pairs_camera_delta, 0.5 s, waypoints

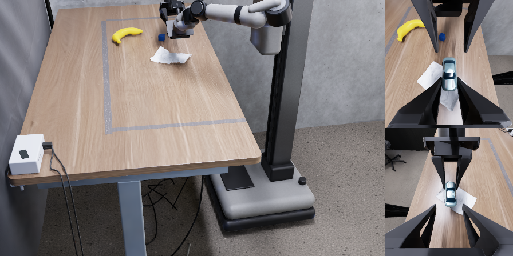R -73 -434 1908, 17 95 -28, -98 12 -18, 55. L -62 -377 1863, -15 16 98, 98 -12 17, 31. Base. Camera 806, 0 -84 -55

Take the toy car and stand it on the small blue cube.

R: position x=+5 y=+29 z=-7 rotation rx=+0.2 ry=+0.4 rz=-0.2 grip=+1 | L: position x=+0 y=+0 z=+0 rotation rx=+0.0 ry=-0.1 rz=-1.0 grip=-31 | base forward=+0 left=+0 turn_left=+0.0
